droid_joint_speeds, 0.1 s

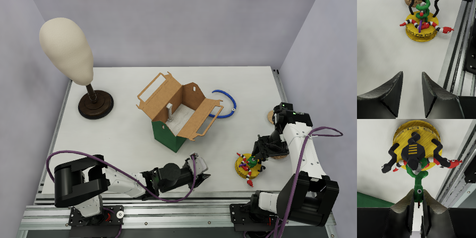R joints -13 74 60 -78 0 72, 187 -310 130, -3 1 -100, -99 -10 2, 12. L joints -75 94 32 50 -7 -1, 136 -113 109, 37 -90 -21, -93 -38 -1, 30. Camera -154 3 952, 53 -1 -85, -1 -100 1

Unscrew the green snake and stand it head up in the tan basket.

[0.13, 0.15, 0.12, 0.01, -0.01, -1.17, 1.00, 0.00, 0.00, 0.00, 0.00, 0.00, 0.00, 0.69]
